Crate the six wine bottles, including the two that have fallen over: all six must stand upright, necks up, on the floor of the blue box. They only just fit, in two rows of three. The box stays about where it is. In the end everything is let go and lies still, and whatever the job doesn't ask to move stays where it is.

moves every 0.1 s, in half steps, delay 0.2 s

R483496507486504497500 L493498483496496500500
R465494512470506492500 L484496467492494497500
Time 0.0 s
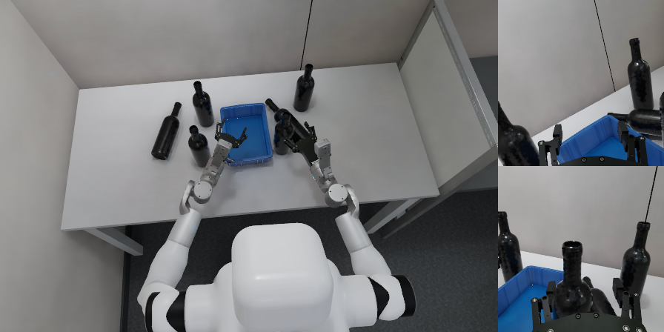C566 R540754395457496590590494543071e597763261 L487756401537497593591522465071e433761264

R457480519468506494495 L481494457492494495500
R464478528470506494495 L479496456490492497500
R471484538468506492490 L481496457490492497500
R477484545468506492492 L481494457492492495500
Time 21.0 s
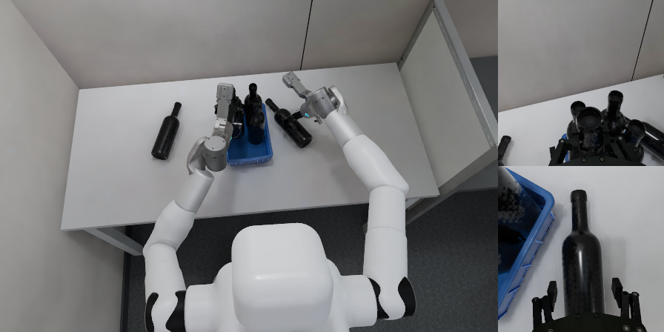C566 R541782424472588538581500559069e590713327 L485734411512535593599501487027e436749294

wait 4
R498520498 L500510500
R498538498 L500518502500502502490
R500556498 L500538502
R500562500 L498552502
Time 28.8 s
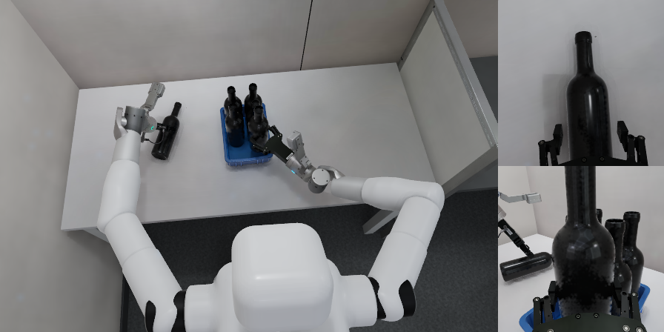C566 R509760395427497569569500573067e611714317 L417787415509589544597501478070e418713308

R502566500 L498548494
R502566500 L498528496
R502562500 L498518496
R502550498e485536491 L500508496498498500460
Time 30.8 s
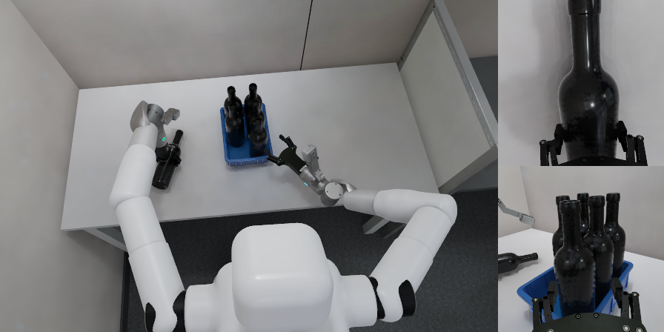C566 R522767388430498571571501570069e620716310 L421796383498600491598500478067e429701317

R586430496487524489500e569452423 L524424504533506486490
R586426498487524491500 L532426500535506480490
R584424498487524491500 L534424502537508480490e427450421
R550454499492514493500 L530428502537508482490e439456424
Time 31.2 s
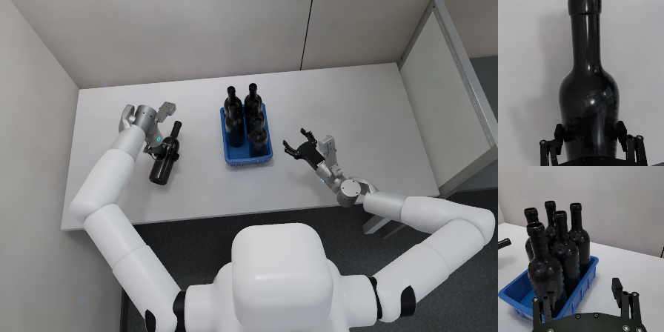C566 R540753388444512582583501556069e634705297 L423783384503600508597499475067e412689306

R514486497 L526430500535506486490
R502512496 L532440498535506484490
R502512496 L540442499537508482490
R502512496 L544450499537506482490
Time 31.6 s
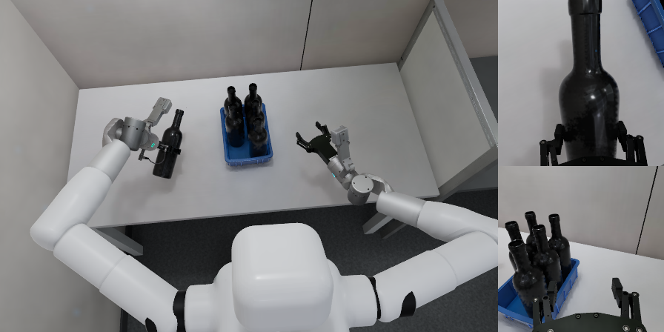C566 R548744388451516586587500549069e639699288 L429770385516593533595495470067e399683290

R502512496 L548456499537506482490
R502510496 L554466498535508484490
R500508498 L556472498535506484490
R500506498 L560482496535506484490
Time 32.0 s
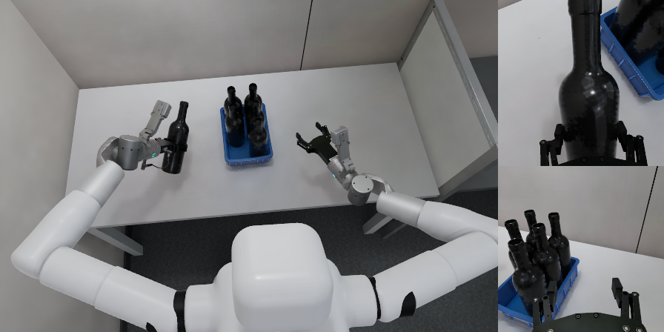C566 R549745388451517586587500549069e639699288 L438761385528578556593493463067e392686277

R500504498 L563488494535506484490
L569496495533508484490
L571504493533508484490
L573508493533506484490
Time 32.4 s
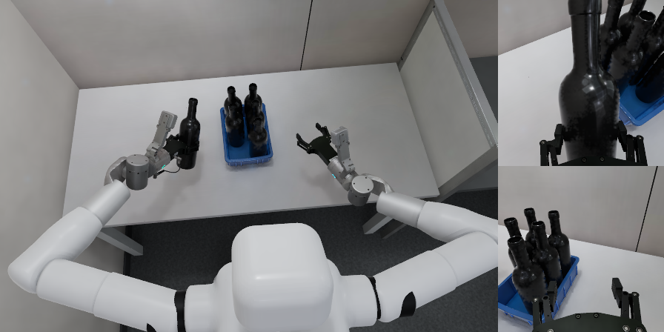C566 R549745388451517586587500549069e639699288 L449756386538557573590494458067e389690272

L575510491531508484490
L577510491533508484490e514540537
L575510495533506484490e519548543
L573512495531506482490
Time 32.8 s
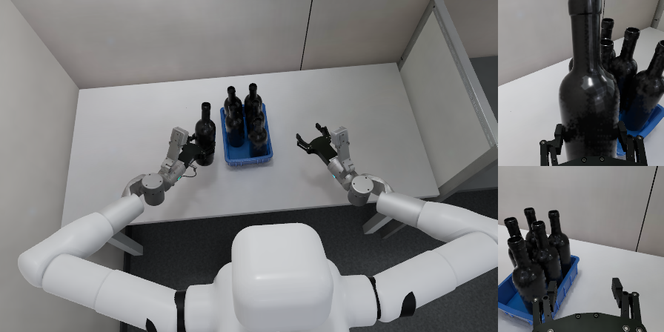C566 R549745387451517586587500549069e639699288 L464756386547532582588497452067e391695276

L566510496529506484490
L544508497519504491490
L532508508510502495490
L525504518508500495490
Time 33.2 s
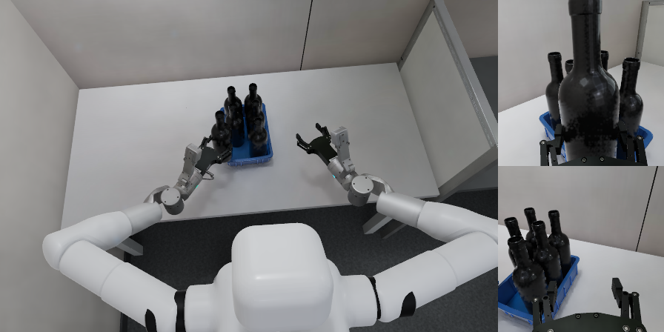C566 R549745387451517586587500549069e639699288 L477757385552509585585499447067e396703286

L527504518508502497490
L521502513506502496490
L515500511504500496490
L513500511504500496490
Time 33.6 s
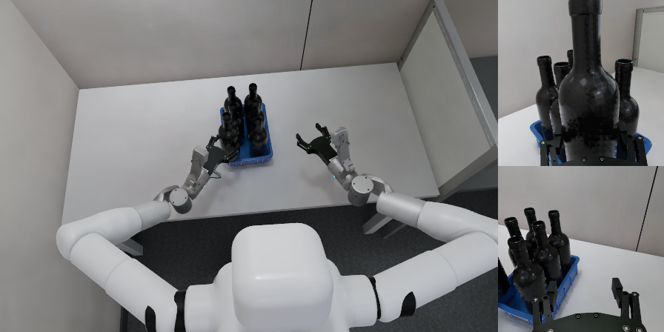C566 R549745387451517586587500549069e639699288 L482759388554503584584500446067e400707291

L513500511
L513498509504500498490
L511496509506500498490
L510498507
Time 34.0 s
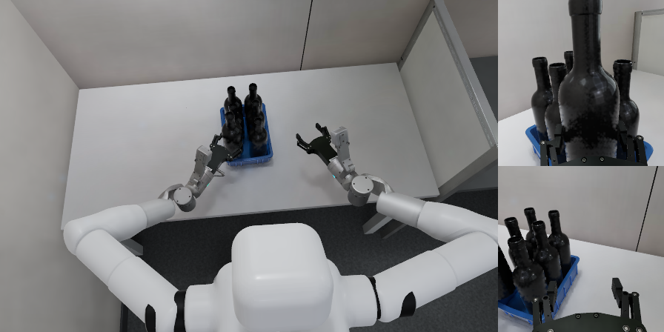C566 R549745387451517586587500549069e639699288 L484760389554500584584500446067e402709294

L504498504
L502494502
L500494502
L500494502
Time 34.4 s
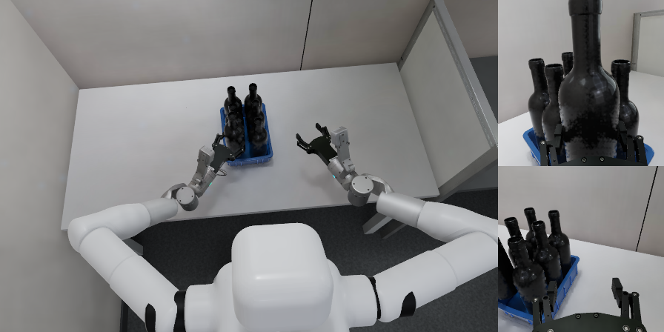C566 R549745387451517586587500549069e639699288 L486760390554499584584501446067e403711295

L500494502
L500494502
L500496502
hold
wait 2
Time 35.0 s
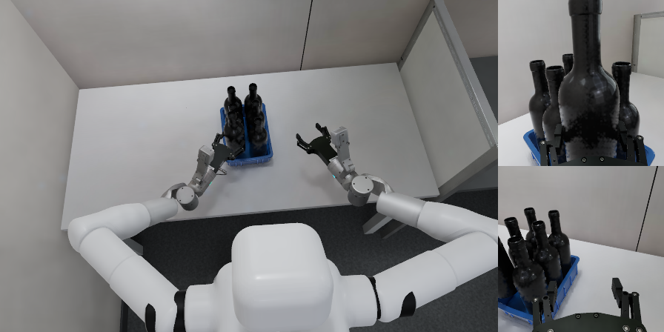C566 R549745387451517586587500549069e639699288 L486760391554498584584501446067e404711295

L504504506498500500490
L507510513494500502490
L507530509
L502542504
L500558502
L500562500
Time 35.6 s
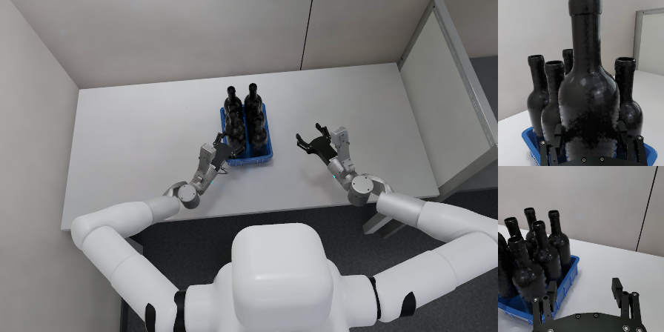C566 R549745387451517586587500549069e639699288 L487763393554500584584500446067e405712297

L500560500
L500558500
L500544500
L500532500e510528495
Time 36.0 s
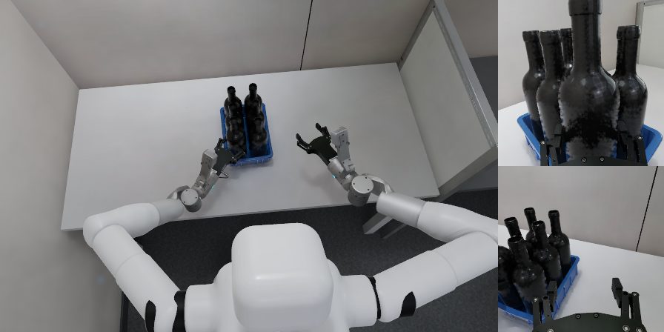C566 R549745387451517586587500549069e639699288 L487774393554500584584500446067e409718299

L500518500e505520492
L498512500
L500506500500500500514
hold
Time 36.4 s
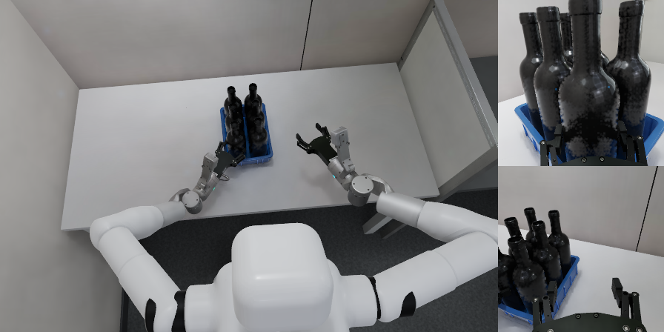C566 R549745387451517586587500549069e639699288 L487779393554500584584500446067e411723298

hold
L500506498
L500506498
L500506498
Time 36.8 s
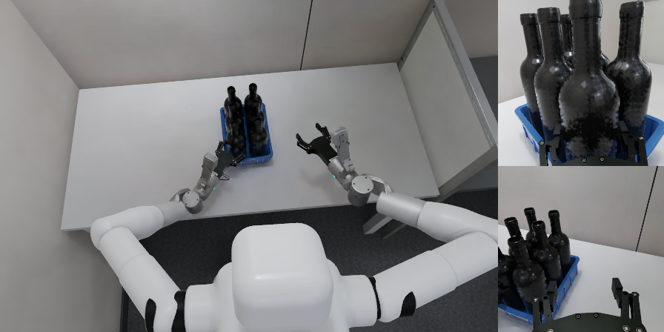C566 R549745387451517586587500549069e639699288 L487779393554499584584500446070e411723298

L495504488
L487500479
L480492471
L478482468
L467450456
L460424445
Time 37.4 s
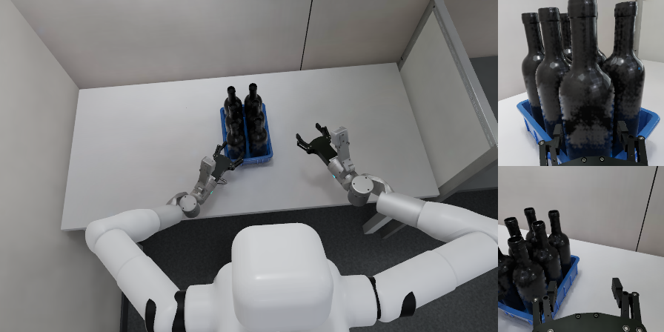C566 R549745387451517586587500549069e639699288 L485779389554500584584500446070e408721295

L455404455
L460396465e441446422
L477430484e465470448
L490470497
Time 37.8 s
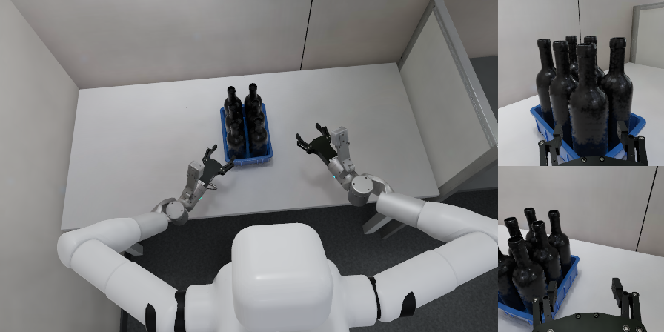C566 R549745387451517586587500549069e639699288 L477765379554501584584500446070e398712286

L502494498
hold
hold
hold
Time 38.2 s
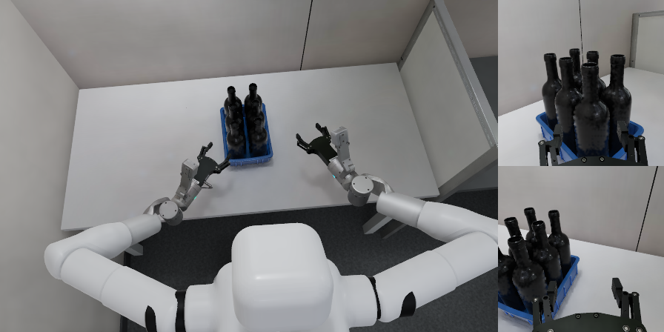C566 R549745387451517586587500549069e639699288 L475759378554500584584500446070e394709280

hold
hold
hold
hold
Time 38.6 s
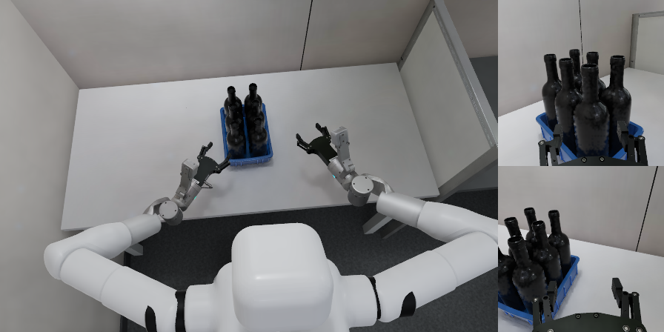C566 R549745387451517586587500549069e639699288 L475758378554500584584500446070e394709280

hold
hold
hold
hold
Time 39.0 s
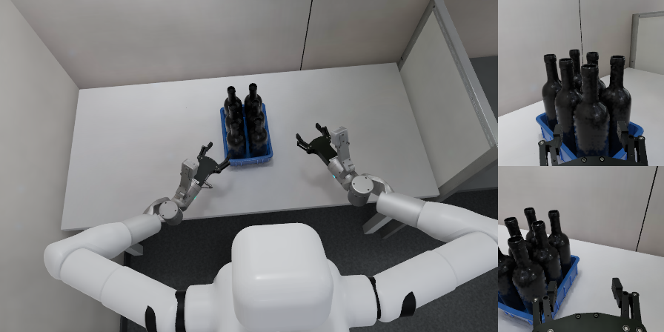C566 R549745387451517586587500549069e639699288 L475758378554500584584500446070e394709280

hold
hold
hold
hold
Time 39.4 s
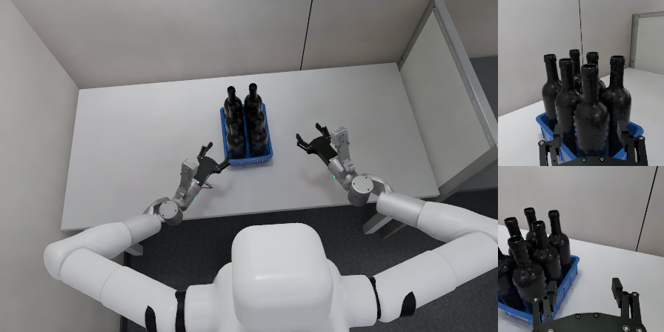C566 R549745387451517586587500549069e639699288 L475758378554500584584500446070e394709280

done
